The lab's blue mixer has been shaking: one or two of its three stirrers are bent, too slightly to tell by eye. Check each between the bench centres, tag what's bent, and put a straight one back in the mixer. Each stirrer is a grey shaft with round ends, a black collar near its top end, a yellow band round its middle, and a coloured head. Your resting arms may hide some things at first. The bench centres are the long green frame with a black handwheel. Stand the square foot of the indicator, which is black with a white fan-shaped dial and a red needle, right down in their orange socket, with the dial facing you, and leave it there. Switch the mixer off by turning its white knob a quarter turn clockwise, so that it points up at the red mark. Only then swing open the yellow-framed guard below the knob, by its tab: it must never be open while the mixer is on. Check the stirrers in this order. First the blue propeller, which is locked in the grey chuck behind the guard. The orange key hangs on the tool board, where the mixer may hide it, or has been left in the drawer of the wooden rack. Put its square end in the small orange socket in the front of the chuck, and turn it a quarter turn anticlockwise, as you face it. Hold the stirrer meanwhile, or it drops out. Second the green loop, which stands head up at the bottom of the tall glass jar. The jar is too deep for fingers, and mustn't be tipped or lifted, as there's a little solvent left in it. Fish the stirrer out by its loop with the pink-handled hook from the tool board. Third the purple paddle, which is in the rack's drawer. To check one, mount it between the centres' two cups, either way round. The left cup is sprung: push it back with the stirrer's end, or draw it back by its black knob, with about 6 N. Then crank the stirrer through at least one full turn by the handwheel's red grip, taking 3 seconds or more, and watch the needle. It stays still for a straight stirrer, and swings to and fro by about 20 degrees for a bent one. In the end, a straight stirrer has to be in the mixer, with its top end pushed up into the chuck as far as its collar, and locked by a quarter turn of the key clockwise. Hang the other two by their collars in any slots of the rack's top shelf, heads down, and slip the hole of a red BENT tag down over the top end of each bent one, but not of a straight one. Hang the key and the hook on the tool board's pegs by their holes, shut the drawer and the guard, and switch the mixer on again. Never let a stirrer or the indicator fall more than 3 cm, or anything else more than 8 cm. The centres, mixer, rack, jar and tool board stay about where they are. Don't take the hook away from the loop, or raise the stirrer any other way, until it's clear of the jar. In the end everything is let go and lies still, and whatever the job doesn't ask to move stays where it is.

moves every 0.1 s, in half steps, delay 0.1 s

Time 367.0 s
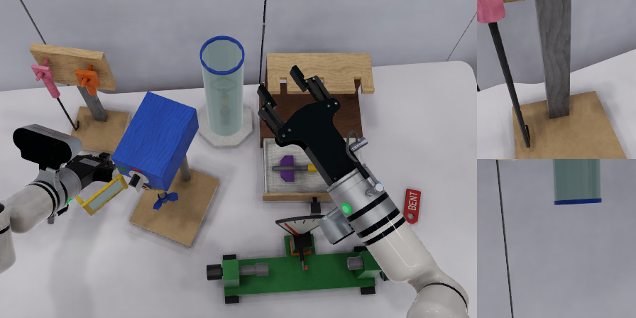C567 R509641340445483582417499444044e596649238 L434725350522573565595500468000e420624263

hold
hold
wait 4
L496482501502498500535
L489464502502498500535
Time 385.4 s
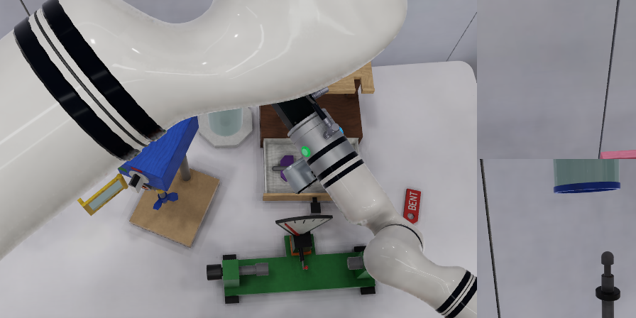C567 R498638357445483582417499444016e584649254 L499585355497560580600501503014e459547259

hold
L500508500
L500516500
L498520500
L493520503
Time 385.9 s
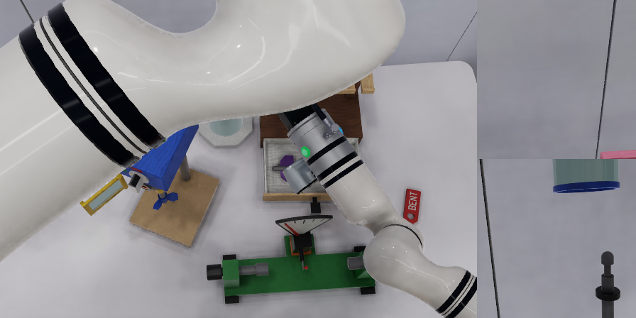C567 R498638357445483582417499444016e584649254 L500586355498560580600500502014e459547259

L496512489
Re507492509 L496506475
Re509492510 L497500469
R503496505 L497498467
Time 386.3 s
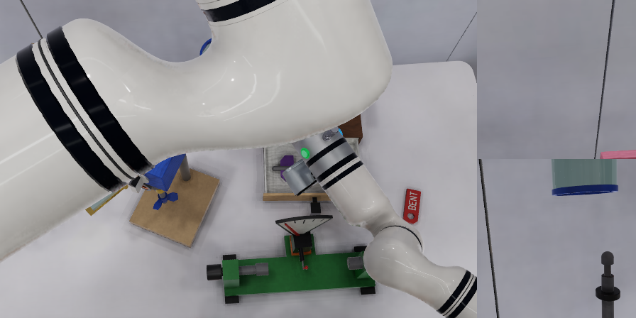C567 R498638357445483582417499444016e584649254 L500589352498560580600500503014e456546258

R500500502 L475484480
L451470492
R504506499499498496490 L437498500500500498490
R511510496497496493490 L435534500498502498490
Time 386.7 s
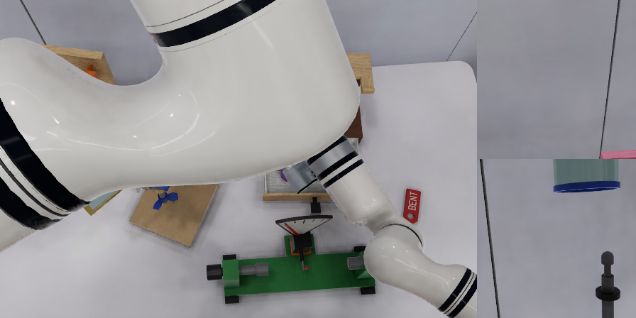C567 R498638357445483582417500444016e585648255 L494586348499559581600500502014e450544255

R515510494497496491490 L433548501498504500490
R512510498499498494490 L451528504
R519516495495494491490 L453530502
R526524492495490483490 L451540502500502500490
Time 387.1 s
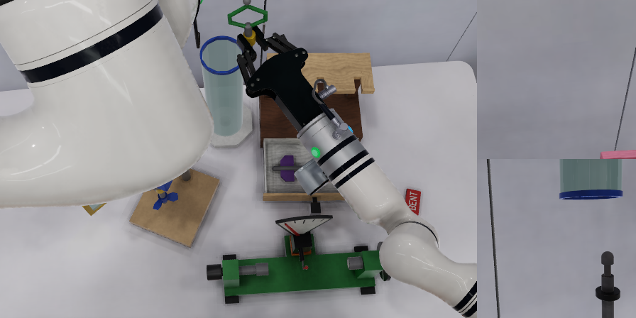C567 R500639356441487580419503441016e589647255 L484593348501560580600500499014e438544254

R536526492495490481490 L435550501500502502490
R525518494496494487490 L453532500
R525520494496494485490 L457534501498502500490
R526524490493490483490 L455546503
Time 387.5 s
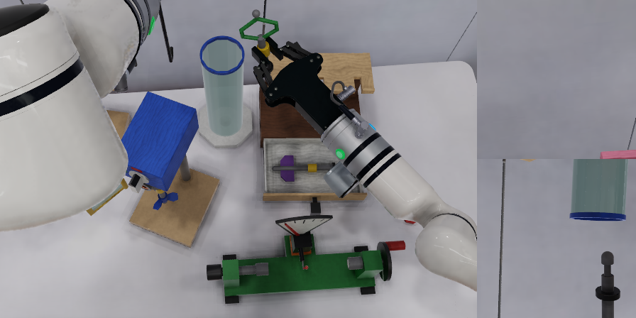C567 R505644354436497576424510436016e597642255 L476600347502560580600500497014e430545252

R536528492493490479490 L441558502500500500490
R525518494496494487490 L462536500
R523518494496492485490 L465538500500502502490
R526520490497488481490 L461550504
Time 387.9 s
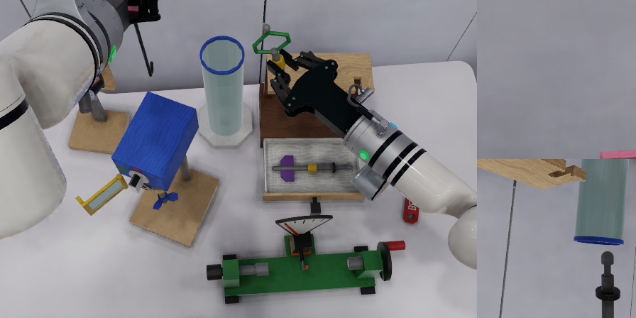C567 R510649352431508572429514431016e605634256 L468609348504559580600500495014e423548250

R537516494500490478490 L447566501498500502490
R530500505505494483490e523440520 L467542501
R521504497498494486490 L469544501498502500490
R522520487495492481490 L467554503
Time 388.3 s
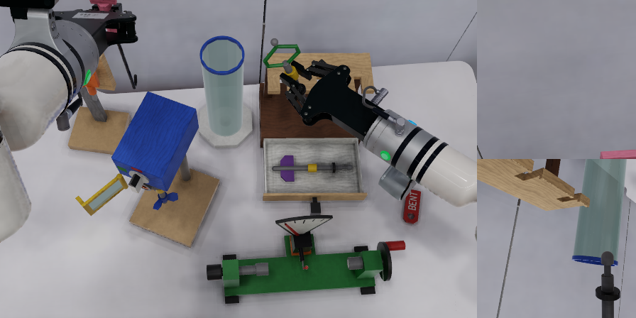C567 R514653350428518567436520426016e612619262 L461618348505559580600500494014e419550250

R529520486495490479490 L453570500e481518503
R519508493500492486490 L472546499e491510503
R517498495502494486490 L476546500500504502490
R519512483497494483490 L471558501
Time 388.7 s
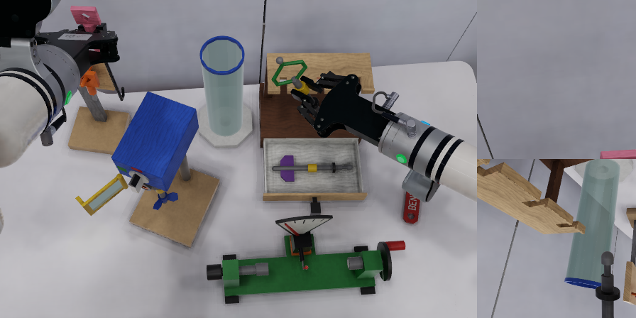C567 R518657347427529562443524422016e615607265 L454627349506559580600500493014e415553250

R524522478493492479490 L456576499496502501490
R516510488498494486490 L472552497
R512504490500494486490 L472550499498502502490
R512516474495494481490 L467558501
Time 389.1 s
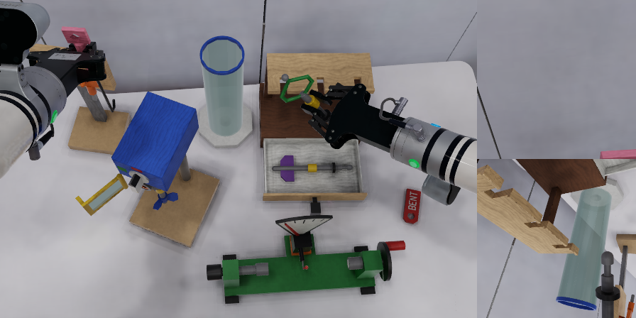C567 R522661343428540557450528418016e615599267 L448637350507559580600500491014e411559252

R517520470496494477490 L456574499
R511512482496496487490 L472552497
R509516479496496487490 L472552495498502500490
R508514473497496481490 L469558501
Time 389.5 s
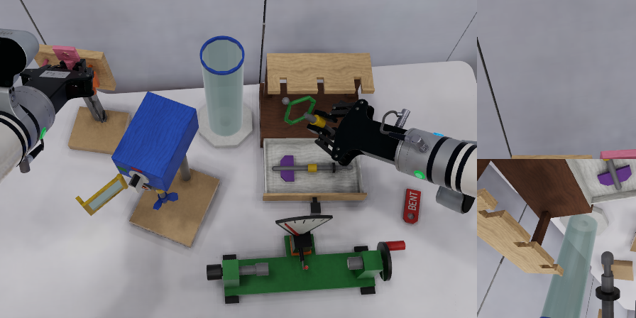C567 R524665338432551553457531415016e616594266 L442647351508559580600500490014e407566253

R512522461493496479490 L454576497496502501490
R515530468490498484490e505496495 L472554495
R509522471492498485490 L472550497
R506518464495498481490 L469558501
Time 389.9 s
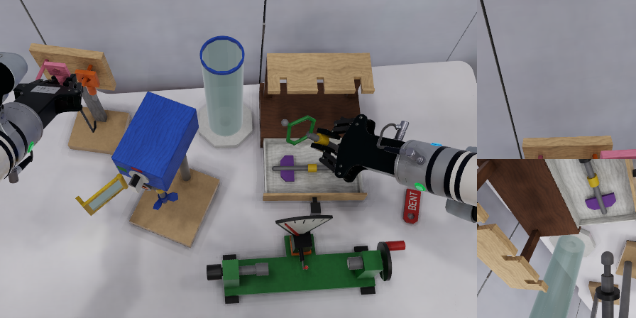C567 R526669332438561549464533413016e617594264 L436657351509559580599501488014e402575253

R508528453493496479490 L458576495498500500490
R509526467494496485490e497494506 L475554494
R505516470496496485490 L472554495496502499490
R504518462495496479490 L467558505
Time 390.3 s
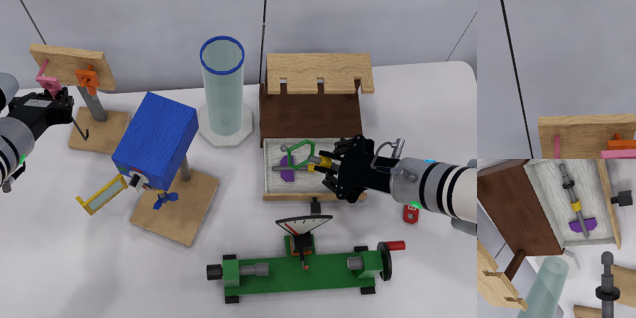C567 R527673325445570545470534411016e617595265 L430667352510559580599500487014e399585251

R503524454494496477490 L455572501
R498512473496496487490 L477550494
R500516465497494483490 L476532510498504500490
R507530444492494472490 L466524533500506500490
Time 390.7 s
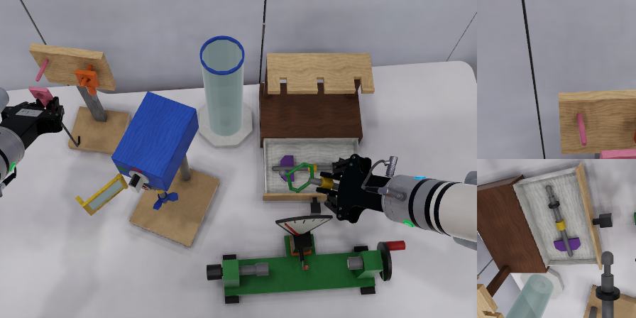C567 R528677318454578542476535409016e614595268 L423677354511560579599500486014e397593250

R499522455493494479490 L468520523
R496526463497494479490 L495514503
R504542452494492473490 L505506497
R495532459495492481490 L500504498
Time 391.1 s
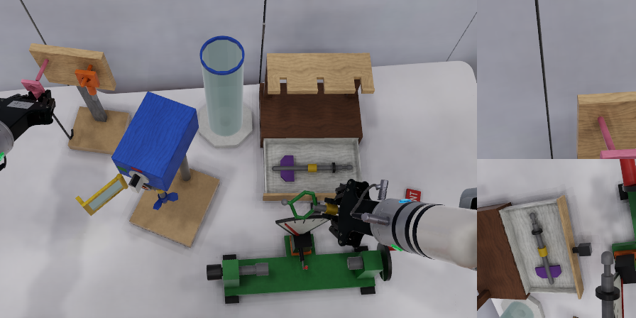C567 R530683309468587538485535407016e608596274 L419679358512560579599500485014e398596251

R492536472499492484490 L500504498
R497558467498490475490 L500504498
R493554468497490479490 L500504498
R488548476499490484490 L500504498
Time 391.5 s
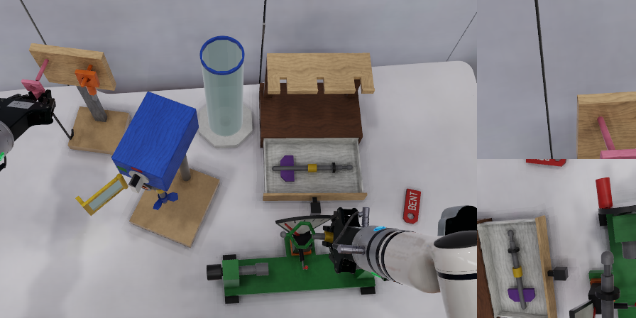C567 R530692302480592534496534406016e597602281 L419679358512560579599500485014e398597251

R495550481499494484490
R493544483498494486490
R494534487500494488490
R496528489499494492490
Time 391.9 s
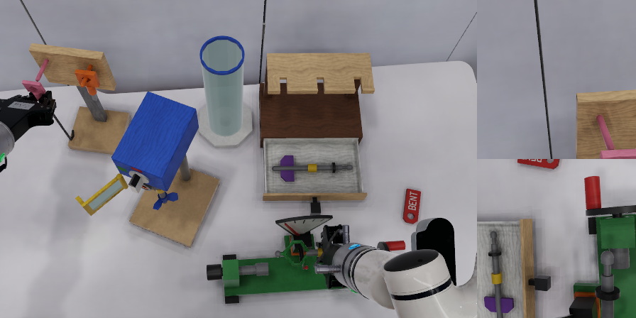C567 R529702299489594534504534406016e588609284 L419679357512560579599500485014e398597251

R497520491499496494490
R501518494499498494490
R501516494
R501516494501498496490
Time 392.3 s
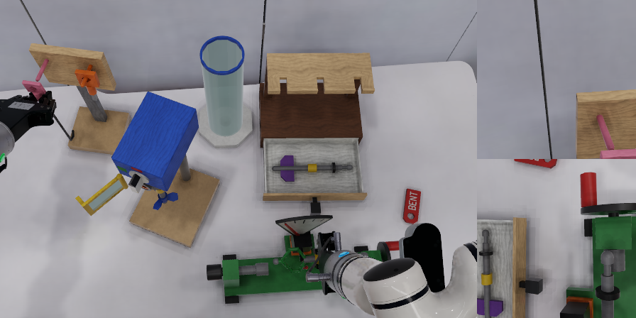C567 R529706297492594533508534406016e584612285 L419679357512560579599500485014e398597251

R501516494499498494490
R501516494499498494490
R501514496
R503508496
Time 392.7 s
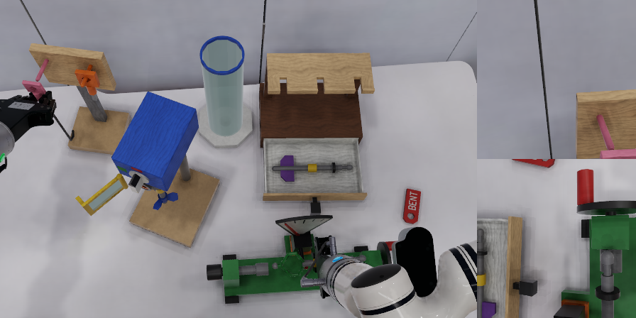C567 R529708297495594533510534406016e581613285 L419679357512560579599500485014e398597251

R502504498
R503504496
R503504496
R504504499
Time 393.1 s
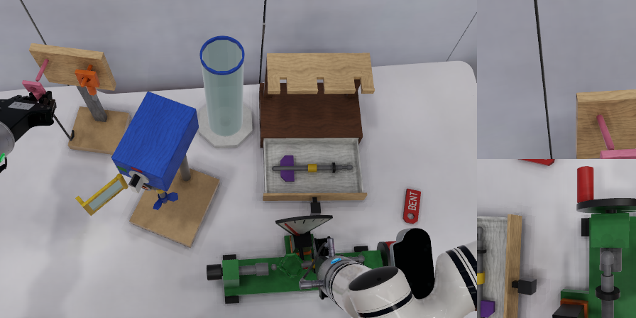C567 R528709296495594533511534407016e580614285 L419679357512560579599500485014e398597251

R506502499
hold
hold
hold
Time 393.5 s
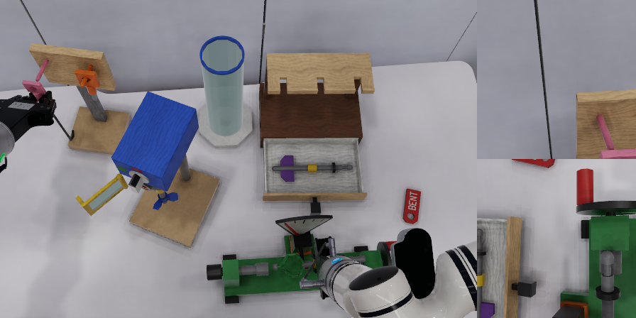C567 R529709296495594533511534406016e580614285 L419679357512560579599500485014e398597251

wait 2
R494504499 L499502504
R488506498 L500502510
R478506498 L505504517
R470502499 L512504526
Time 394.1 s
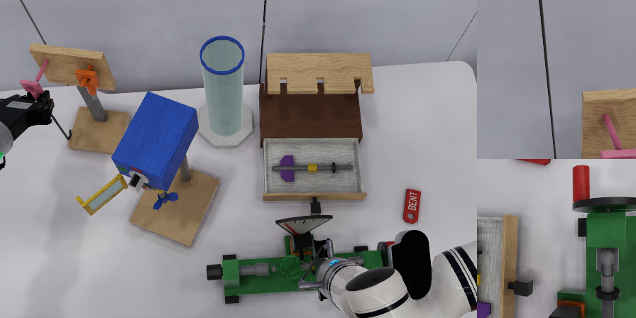C567 R528710296495594533510533406016e579615285 L418680359511560579599501485014e399597252

R465500500 L513504531
R467500501 L515502531
R474500498 L513500520
R482504499500498514490 L512502514
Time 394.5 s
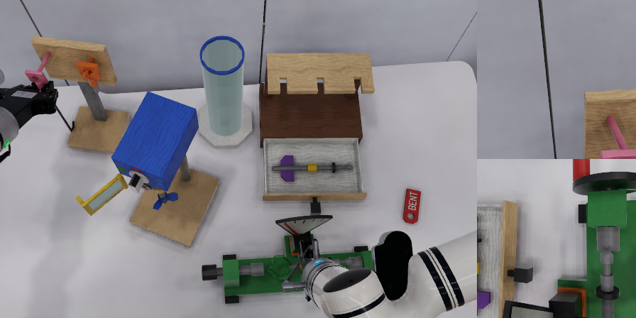C567 R523710296497594533510533406016e575616285 L418681364511560579599501485014e402599256

R486510500498498522490 L512506512
R492510499498500524490 L511502510
R496510499498500524490 L510500504
R502506500499500516490 L508498501
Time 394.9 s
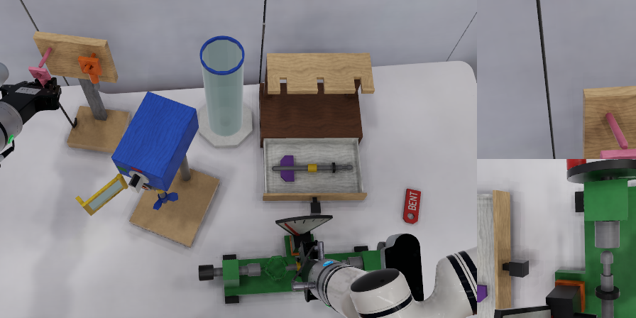C567 R522713296484593532506534406016e583617283 L419682365511560579599501485014e403600258

R506500501501498508490 L508498501
R504498501 L508498501
R502498500 L508498501
R504498501 L506498501
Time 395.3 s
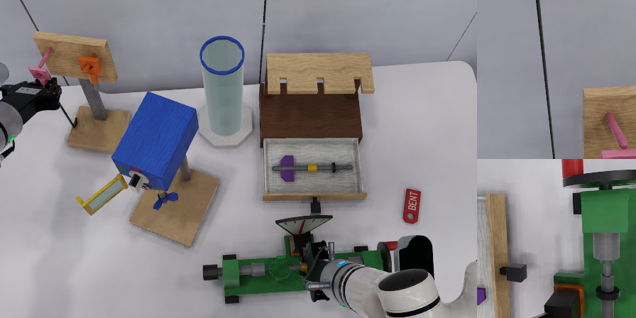C567 R524713296479592532505534406015e590618280 L419682365511560579599501485014e403600258

L506498501
L504498501
hold
hold
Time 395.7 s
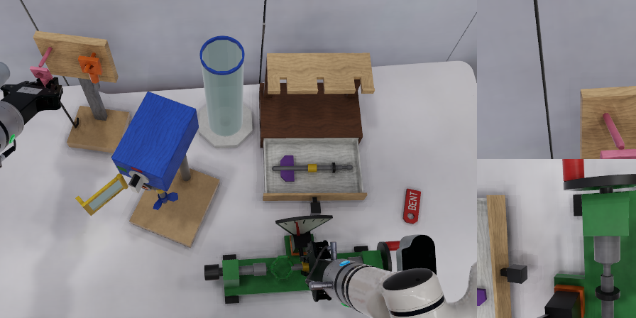C567 R525713296479592532505534406015e591617280 L420682366512560579599501485014e403600258

hold
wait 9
R500500500500500500514
R500500500500500500513 L500500498
R503484494498500500510 L499500494
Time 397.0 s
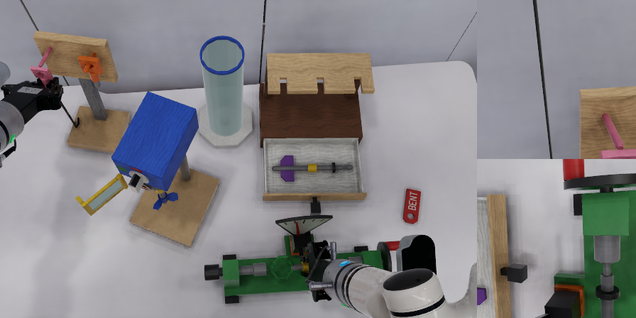C567 R524713296479592532505534406021e591617280 L420682366512560579599500485014e403600258

R508468491 L496500489
R512448500496500499500 L492500489
R514434510490500498500 L491500490
R514438516490498498500 L491500494
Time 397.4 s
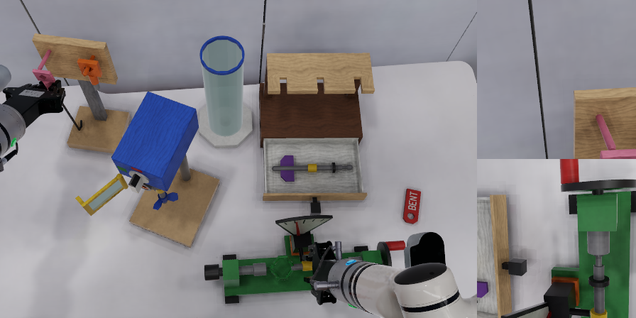C567 R525705294478593528506530405027e593611281 L421682364513560579599499484014e402600257

R530448525491498503500 L489500492
R548454530489498506500 L489500490
R549464534491502505500 L489500492
R557480534495506507500 L489500494
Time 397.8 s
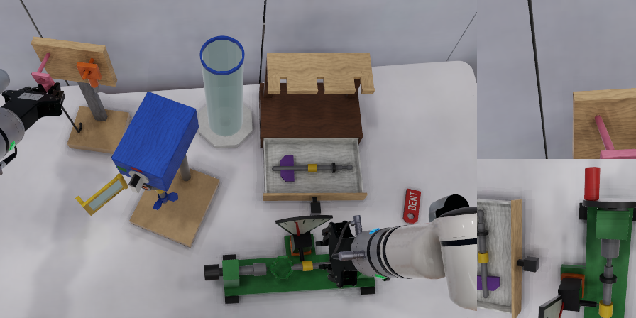C567 R530695297474595520510523403027e601595279 L421682362513560579599499484014e401599255

R566492531496502510500 L491500494
R580496533494504509500 L491500492
R553498523495506505500 L491500494
R552508517497508508500 L491500494
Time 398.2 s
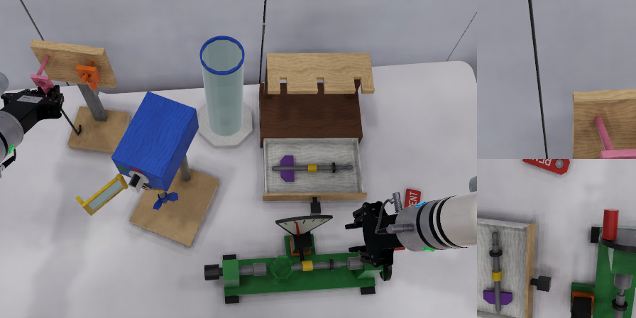C567 R542692303468593516511520403027e611589271 L421682361513560579599499484014e400599255

R559516510498500514500 L489500494
R573520512496506513500 L489500494
R563530500496508513500 L491498494
R552536490496506512500 L491498494
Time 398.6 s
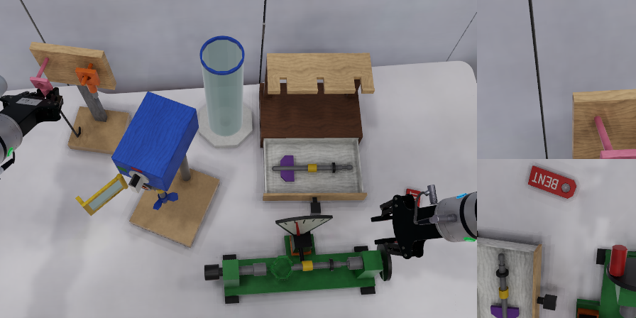C567 R552695306459590516511522403027e618591263 L421681360513560579599499484014e400599254

R545538483494506511500 L490498496
R534530487494506509500e518546462 L490498496
R529526486495506507500 L490498498
R514518488495502505500 L490500498
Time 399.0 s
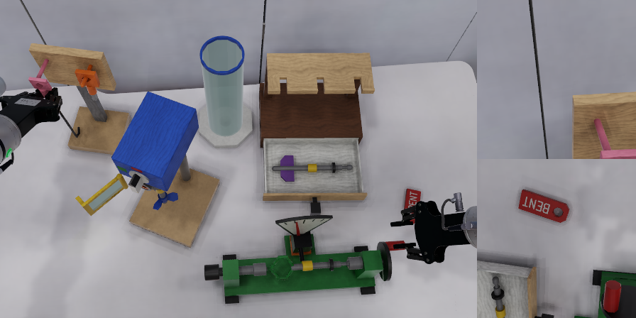C567 R560700305453587516508522403027e623599255 L421681360513560579599500484014e399598253

R511514492495502503500 L490502496
R511512496499502504500 L492500497
R513514494 L493500495
R513514492497502504500 L492500497
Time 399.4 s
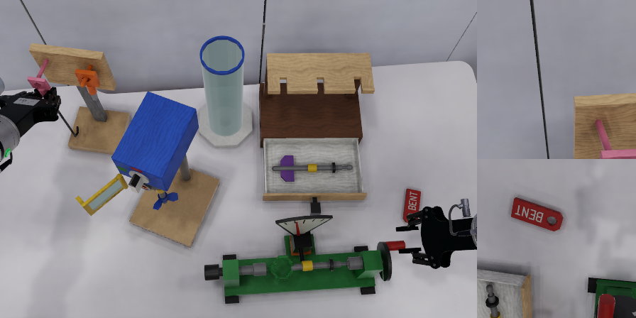C567 R562703303451586515507521402027e624602252 L420680360513560579599500484014e399598253

R513510496 L494500497
R513512494497502504500 L497500495
R505508497 L497498495
R503506496 L497498495
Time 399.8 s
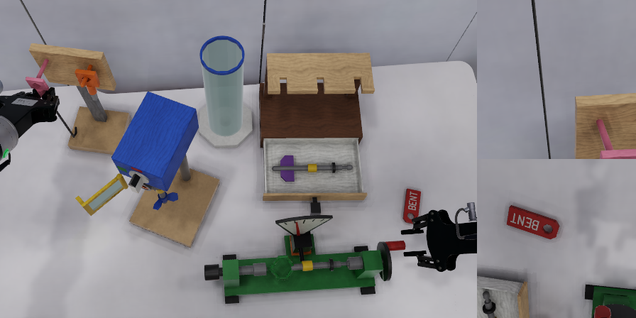C567 R565704303449585515507521403027e624605250 L420680359513560579599500484014e399598253

L496500497
hold
L496502497
L496502497
hold
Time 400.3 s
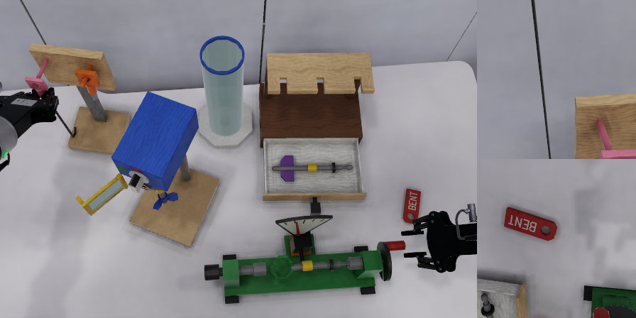C567 R565705303449585515506521402027e624605250 L420679359512560579599500484014e399597252

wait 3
R491512503 L500500502
R483524503
R477530506 L499500504
R476528508 L501500506
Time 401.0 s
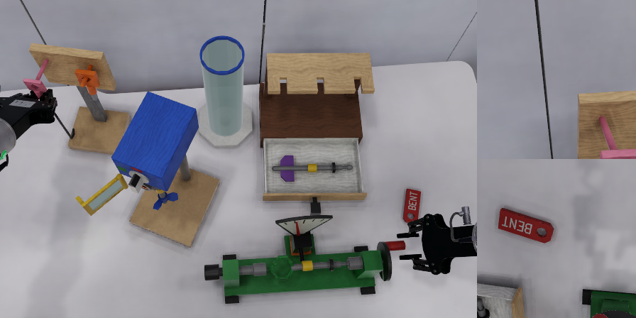C567 R563708302449585514506520402027e623608251 L419680359512560579599501485014e399597252

R485516506500500502482 L503502507
R493504505500500502482 L505502505
R497506506500500500489 L506502503
R497516504500500500495 L504500501
